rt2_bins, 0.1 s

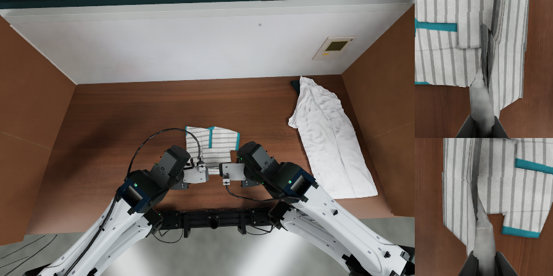R 181 -87 198, 33 29 -90, 94 3 35, 11. L 183 96 204, 37 -30 -88, -93 -5 -37, 12. Camera 62 26 804, 37 -1 -93, -4 -100 -1

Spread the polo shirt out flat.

0 127 129 121 130 129 128 255 127 127 121 127 130 128 255
